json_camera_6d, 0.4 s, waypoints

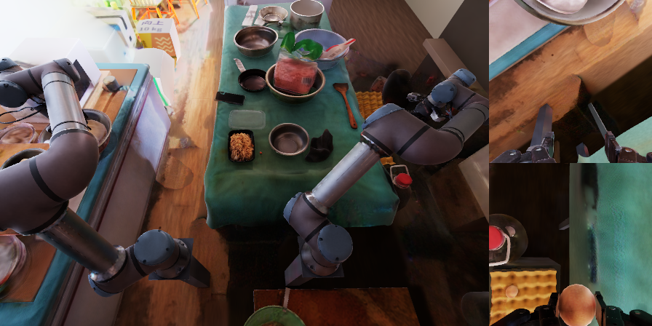R 791 -179 1195, -27 52 81, -96 -12 -24, 42. L -656 -120 972, 32 58 75, 59 -74 32, 60. Camera 1405, -2 -53 -85
{"right": {"position": [0.791, -0.179, 1.195], "rotation": [0.027, 0.846, -0.533, -0.964, -0.119, -0.238], "gripper": 0.042}, "left": {"position": [-0.656, -0.120, 0.972], "rotation": [-0.741, -0.339, 0.579, 0.590, -0.740, 0.323], "gripper": 0.060}}

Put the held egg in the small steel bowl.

{"right": {"position": [0.636, -0.194, 1.111], "rotation": [0.025, 0.850, -0.526, -0.888, -0.223, -0.402], "gripper": 0.025}, "left": {"position": [-0.484, -0.143, 0.981], "rotation": [-0.746, -0.098, 0.659, 0.428, -0.828, 0.362], "gripper": 0.060}}
